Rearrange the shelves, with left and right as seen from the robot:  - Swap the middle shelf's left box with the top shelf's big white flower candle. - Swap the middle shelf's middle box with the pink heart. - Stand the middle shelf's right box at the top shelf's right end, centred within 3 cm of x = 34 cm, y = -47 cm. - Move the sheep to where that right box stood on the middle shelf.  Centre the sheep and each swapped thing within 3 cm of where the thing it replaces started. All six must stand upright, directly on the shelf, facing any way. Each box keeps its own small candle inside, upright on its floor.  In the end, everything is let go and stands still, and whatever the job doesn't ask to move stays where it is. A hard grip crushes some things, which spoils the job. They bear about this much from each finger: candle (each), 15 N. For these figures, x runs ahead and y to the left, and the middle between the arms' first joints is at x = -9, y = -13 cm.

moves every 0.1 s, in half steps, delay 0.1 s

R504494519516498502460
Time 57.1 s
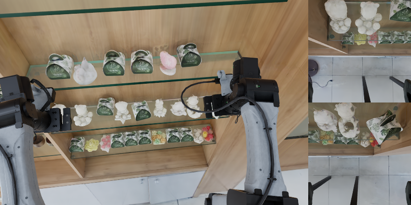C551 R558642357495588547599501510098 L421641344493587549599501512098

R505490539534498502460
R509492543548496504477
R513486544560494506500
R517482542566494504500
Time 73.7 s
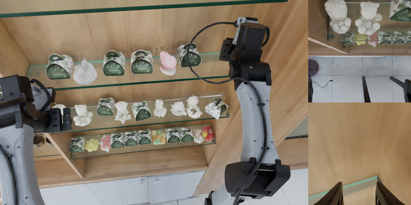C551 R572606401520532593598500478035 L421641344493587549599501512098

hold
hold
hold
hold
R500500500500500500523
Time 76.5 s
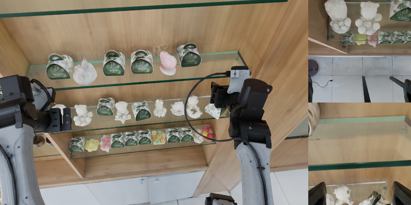C551 R560630374492529595600502508070 L421641344493587549599501512098

R479544505508474497500
R479570503506472497500
R481550504504478499500
R479548505504478497500
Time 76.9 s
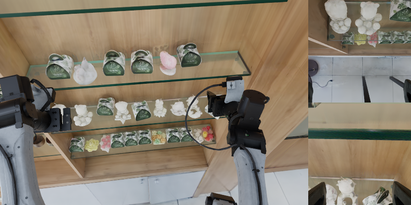C551 R558641373482529594598501518070 L421641344493587549599501512098

R479546503508476497500
R482568502506474497500
R486552502502480498500
R485548506504480497500
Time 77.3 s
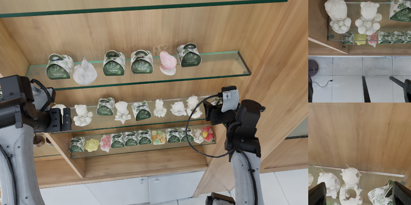C551 R557651372474528592596501527070 L421641344493587549599501512098

R489552509505480495500
R493574509501480494500
R493560507498486498500
R488540513498488498500
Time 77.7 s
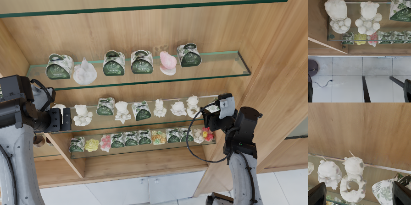C551 R556661373468528590594499534070 L421641344493587549599501512098

R486530518498492500500
R487536521494494501500
R488544517492496503500
R488540515492496503500
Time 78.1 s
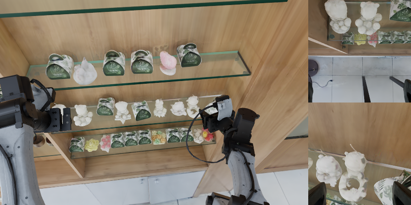C551 R555664375466528590593498536070 L421641344493587549599501512098

R492534513492498503500
R492530513492498503500
R493530511492500503500
R493532511492500503500
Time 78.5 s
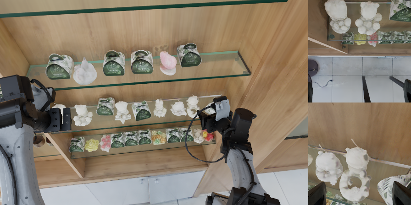C551 R554667376464529589593499538070 L421641344493587549599501512098

R495534511490500503500
R497530510490500503500
R497524506492500501500
R497518506494502501500
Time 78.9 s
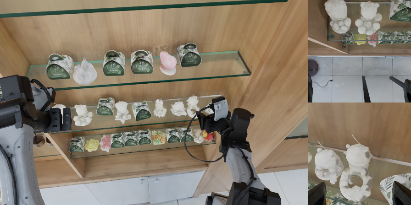C551 R553669377464531588592500538070 L421641344493587549599501512098

R498516504494502501500
R498518504494502501500
R498518504492500503500
R498518502494500503500
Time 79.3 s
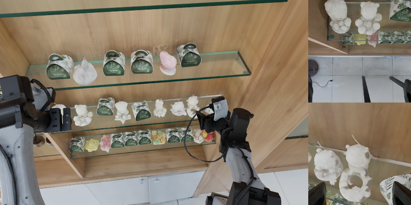C551 R553669377464531588592499538070 L421641344493587549599501512098

R500512502
R498506500
hold
hold
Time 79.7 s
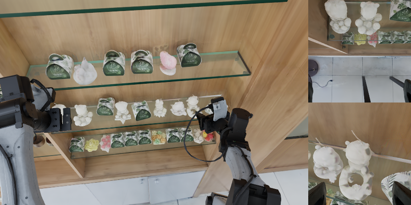C551 R553671377464532587592500538070 L421641344493587549599501512098

hold
hold
R497498520502502498500
R497494538504504497500
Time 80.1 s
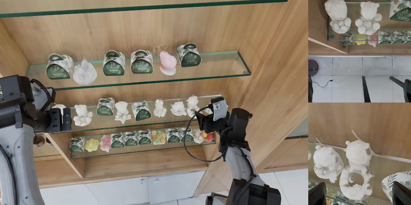C551 R553671378464532587592501538070 L421641344493587549599501512098

R491496555506504497500
R490488565508504497500
R489478569512504498500
R487476569514504498500
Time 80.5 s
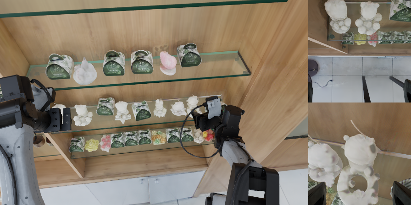C551 R549677385463536586592503538070 L421641344493587549599501512098

R488476565514504498500
R490478559512502498500
R496472546512504498500
R499472540512502498500
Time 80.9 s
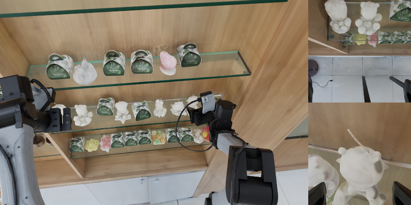C551 R547680391463536586592503538070 L421641344493587549599501512098

R497474536512502498500
R495478538510502499500
R496478534508502499500
R496476532508500499500
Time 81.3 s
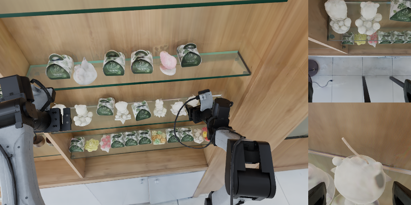C551 R545681395464536586593502538070 L421641344493587549599501512098

R496476530508500499500
R496480530508500499500
R495480526508500499500
R497478522508500499500
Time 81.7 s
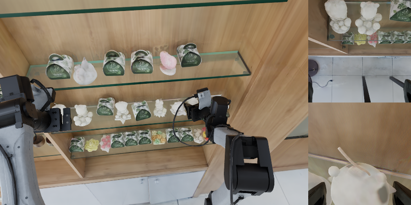C551 R544682397464536586592503538070 L421641344493587549599501512098

R500474518508500499500
R502472516508500499500
R502474516508500499500
R502476514508500499500
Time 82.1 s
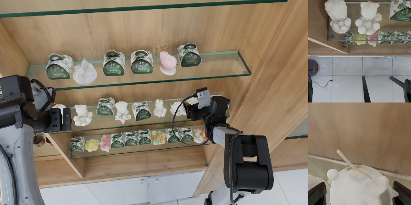C551 R544681398464536586592502538070 L421641344493587549599501512098

R500480512508500499500
R501488508
R499494504
R500496502
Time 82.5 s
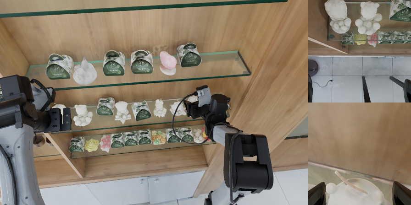C551 R544679400464533587592501538070 L421641344493587549599501512098

hold
hold
hold
R500500500500500500480
R500500500500500500480
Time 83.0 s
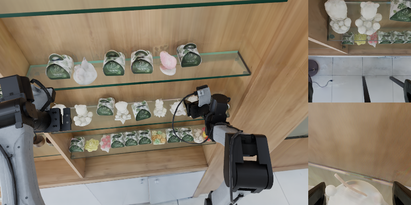C551 R544679400464533587592501538061 L421641344493587549599501512098

R500500500500500500489
hold
hold
hold
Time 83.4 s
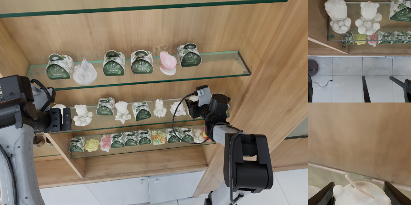C551 R544678400464533587592501538051 L421641344493587549599501512098

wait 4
R500500500500500500506
R500500500498500500506
hold
hold
R500504498
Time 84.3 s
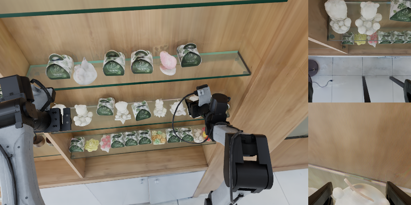C551 R544678400464532587592500538056 L421641344493587549599501512098

R501506496
R501506496498500500493
R500504498498500500493
R500502498500500500495
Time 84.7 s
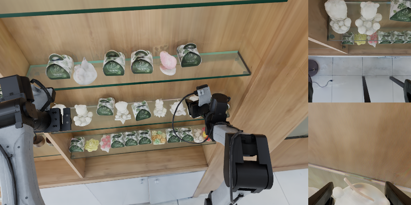C551 R544678400464533587592501538051 L421641344493587549599501512098

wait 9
R501496496
R503490494498500502500
R505484493
R507476493
R507468495
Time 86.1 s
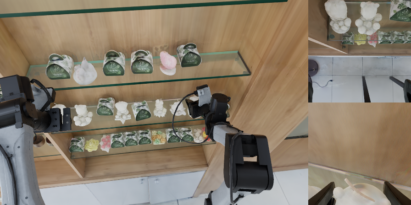C551 R544678399464534587592501538051 L421641344493587549599501512098

R508460497502498500500
R508460501
R505460505508498499500
R499464504508496499500
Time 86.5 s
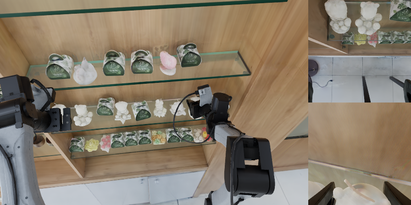C551 R545678398464537586593503537051 L421641344493587549599501512098

R499464506510496499500
R499462506510496499500
R499462506510496499500
R499464506510498499500
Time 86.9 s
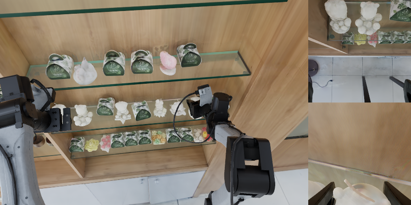C551 R545677398464536586593503538051 L421641344493587549599501512098

R499476504508498501500
R500490502
hold
hold
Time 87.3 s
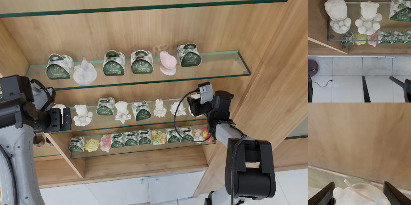C551 R545673399463533587592502539051 L421641344493587549599501512098

hold
hold
hold
hold
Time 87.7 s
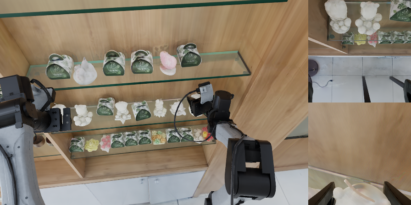C551 R545673399463533587592501539051 L421641344493587549599501512098

hold
R500504500
R500506500
R500506500
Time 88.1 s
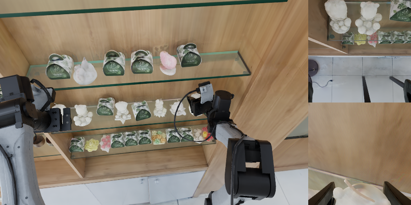C551 R545673399463532587592501539051 L421641344493587549599501512098

R521502497
R539498495496498501500
R567496498496508499500
R577494500496514498500
R572498501497518496500
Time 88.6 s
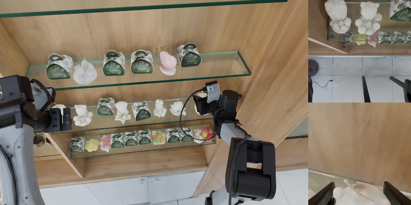C551 R553671399466531589594501535051 L421641344493587549599501512098

R568502501497530496500
R566504502499540496500
R578508504499556494500
R592510504497570494500
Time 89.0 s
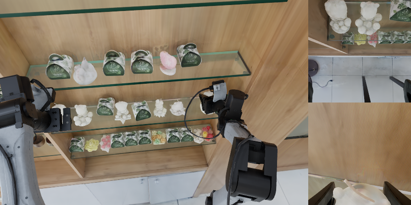C551 R559670400471531591595502530051 L421641344493587549599501512098

R599514501497576492500
R593520496497574496500
R570540491492558501500
R558552489492548503500
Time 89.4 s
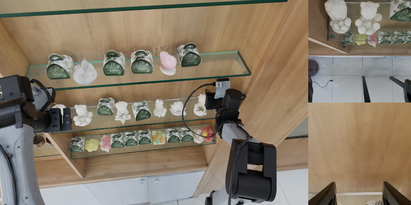C551 R566667403496527596600499504049 L421641344493587549599501512098

R554560487490538503500
R550568484486532502500
R546576484482528502500
R545582482478526501500
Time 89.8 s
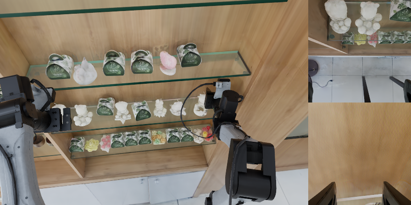C551 R567666403500523597600501500049 L421641344493587549599501512098

R543588481476526501500
R543596479474524501500
R543596479472524500500
R543596479471524502500
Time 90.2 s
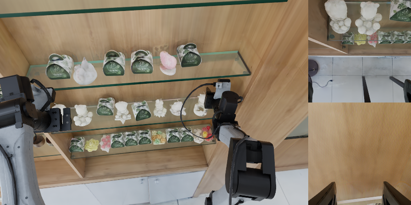C551 R567666403501520598600500499049 L421641344493587549599501512098

R543596479469524502500
R543596479469524502500
R543596477467524502500
R543596477467524502500
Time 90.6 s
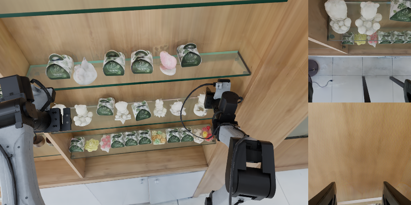C551 R567666403501519598600500499049 L421641344493587549599501512098

R543596477467524502500
R543596477467524502500
R543596477467524502500
R535582482473520503500
R528570485478516501500
R524558487482514502500
R519546490486510500500
R515536492488508500500
R511526495492506501500
R508518497494504499500
R504510499496502499500
R504508499498502500500
R504504501
R504504499498502500494
R502506498498504500494
R500506498498504500491
R498506498498504500494
R496506498498504500491
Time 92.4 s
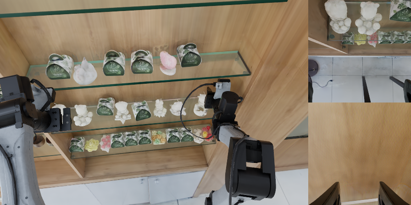C551 R567666403501519598600500499038 L421641344493587549599501512098

R496506498498504500494
R494506497498504500491
R494508497498504500494
R495510495496504499491
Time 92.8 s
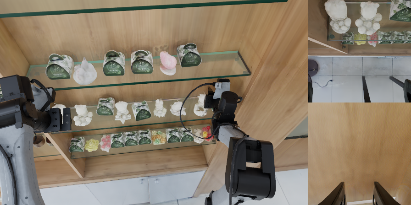C551 R566665404500519598600500500029 L421641344493587549599501512098

R495512495496504499493
R495502491494502501500
R495494489494502501500
R500486472494502501500
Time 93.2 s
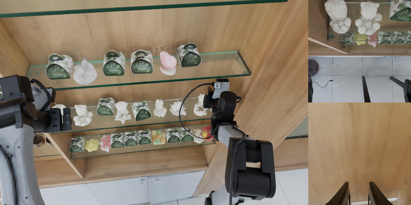C551 R565665404500519598600500500021 L421641344493587549599501512098

R504480456
R512490437494500501500
R516516421488500502500
R521546418477502503536
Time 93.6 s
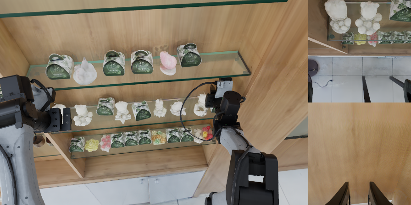C551 R567657396501515599600500499021 L421641344493587549599501512098

R513558427473502505536
R508556439473500503519
R504554454475500503500
R505552460476500501500
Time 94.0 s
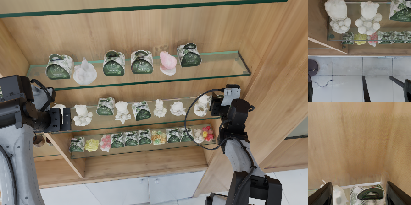C551 R570658387502520598600501497056 L421641344493587549599501512098

R507550465478502501500
R507546465480502501500
R506542467482502502500
R504540468482502500500
